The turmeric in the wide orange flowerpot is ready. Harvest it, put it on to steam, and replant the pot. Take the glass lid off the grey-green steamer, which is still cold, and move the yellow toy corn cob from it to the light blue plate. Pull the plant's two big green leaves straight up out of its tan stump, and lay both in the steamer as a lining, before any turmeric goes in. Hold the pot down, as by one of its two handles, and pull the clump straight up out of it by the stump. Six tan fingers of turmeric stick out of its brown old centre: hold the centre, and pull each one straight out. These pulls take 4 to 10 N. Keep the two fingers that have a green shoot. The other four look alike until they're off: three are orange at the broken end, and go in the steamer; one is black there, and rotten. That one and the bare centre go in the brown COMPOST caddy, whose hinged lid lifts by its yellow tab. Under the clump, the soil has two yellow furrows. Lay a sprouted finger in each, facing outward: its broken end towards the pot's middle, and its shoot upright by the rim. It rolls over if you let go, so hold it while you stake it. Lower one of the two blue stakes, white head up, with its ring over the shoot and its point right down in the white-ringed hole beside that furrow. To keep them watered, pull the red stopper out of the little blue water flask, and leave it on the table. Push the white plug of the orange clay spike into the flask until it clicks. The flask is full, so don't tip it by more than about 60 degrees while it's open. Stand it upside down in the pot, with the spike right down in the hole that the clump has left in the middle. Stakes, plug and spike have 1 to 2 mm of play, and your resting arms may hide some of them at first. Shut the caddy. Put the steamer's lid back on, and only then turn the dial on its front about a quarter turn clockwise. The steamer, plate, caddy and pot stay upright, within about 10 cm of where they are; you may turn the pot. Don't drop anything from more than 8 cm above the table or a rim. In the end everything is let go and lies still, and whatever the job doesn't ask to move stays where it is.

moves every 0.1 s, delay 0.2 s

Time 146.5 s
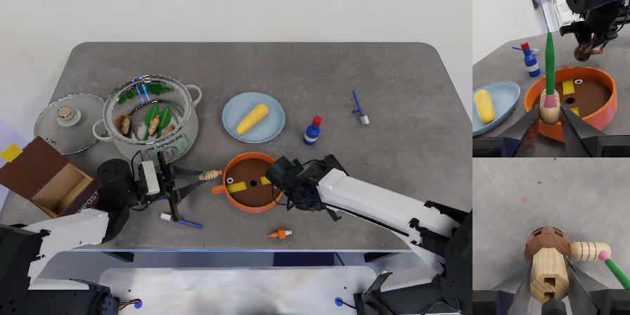C562 R557667320547576544552517416026 L482650319593516534529526408019

R506505501502500496490
R506504501502500496490
R507505501502500496490
R507504501502500495490
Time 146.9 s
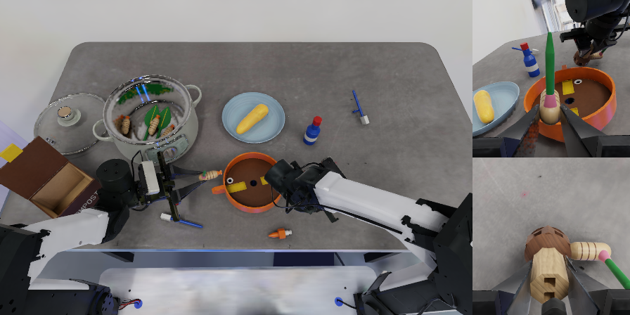C562 R556671320546576545551519416026 L482650319593516533529526408019

R507500501502501495490
R506498501502501496490
R506498500501500497490
R506498500501500496490
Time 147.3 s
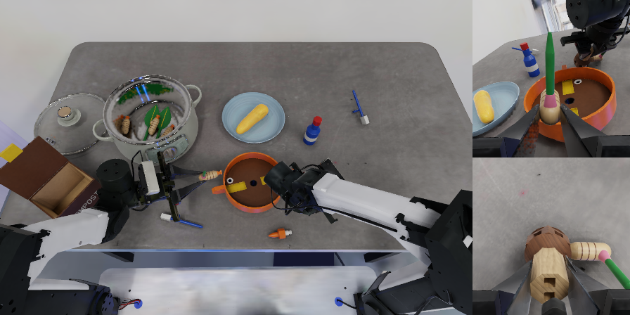C562 R557673321547575546551519416026 L482650319593516533529526408019

R505498500501500497490
R505498500501500497490
R504499500
R503499500
